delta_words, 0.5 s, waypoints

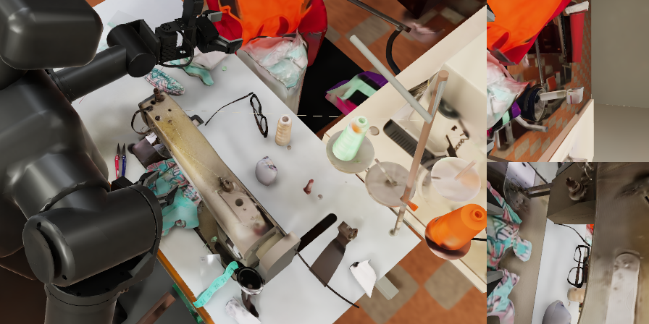R -198 1029 433, 57 35 74, 79 0 -61, 58. L -22 935 856, 84 26 48, 50 -3 -87, 107. Camera 1085, 0 90 43, 100 0 0

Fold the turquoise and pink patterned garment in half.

R right 42 down 3 near 3 cw 13 tipleft 1 open 3
